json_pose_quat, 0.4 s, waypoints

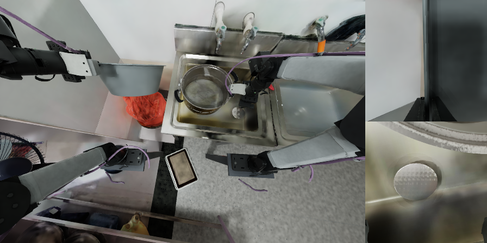R 328 -295 37, 7 -12 -99, 97 -21 10, 87. L 326 346 250, 66 -33 -67, -71 0 -70, 5. Camera 43 17 542, 27 2 -96, 5 -100 -1
{"right": {"position": [0.328, -0.295, 0.037], "rotation": [0.071, 0.778, 0.624, -0.010], "gripper": 0.087}, "left": {"position": [0.326, 0.346, 0.250], "rotation": [0.156, -0.599, 0.691, -0.374], "gripper": 0.005}}

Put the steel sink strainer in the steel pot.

{"right": {"position": [0.317, -0.351, -0.023], "rotation": [0.141, 0.588, 0.790, -0.103]}, "left": {"rotation": [0.155, -0.599, 0.691, -0.374], "gripper": 0.000}}
